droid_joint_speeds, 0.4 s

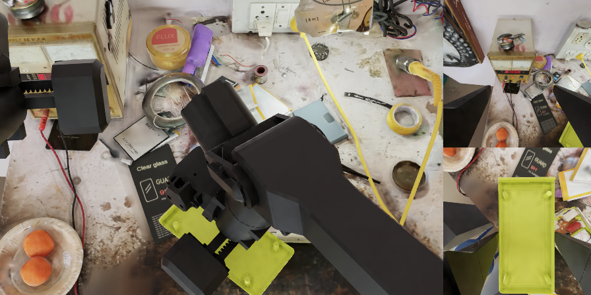R joints 33 91 69 -58 -7 -17, 252 11 112, 7 20 -98, 77 -63 -7, 73. L joints 6 69 74 -45 0 1, 347 216 290, 76 8 -65, 9 -100 -1, 86. Camera 65 12 683, 48 1 -88, 2 -100 0

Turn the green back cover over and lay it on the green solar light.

[-0.30, 0.12, 0.40, -0.45, 0.39, 1.73, 0.21, -0.27, -0.38, -0.57, 0.37, -0.01, -0.02, 0.00]
